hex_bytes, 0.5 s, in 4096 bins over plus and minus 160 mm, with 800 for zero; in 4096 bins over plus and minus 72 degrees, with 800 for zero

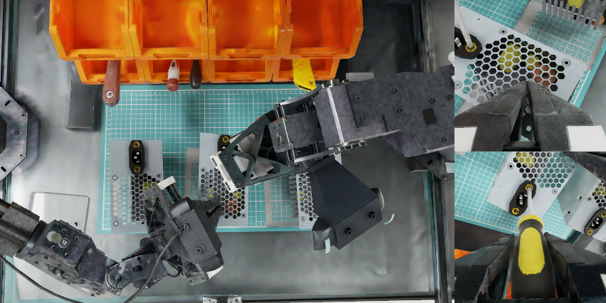R 46 514 84, -25 97 1, -84 -22 -51, 25. L -7 641 15, 61 66 44, 49 12 -86, 0. Camera 806, 2 99 16, 100 -2 0

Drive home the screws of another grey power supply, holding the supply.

7F78107FF7FD800B5AFFF8008017FF800800800FFF
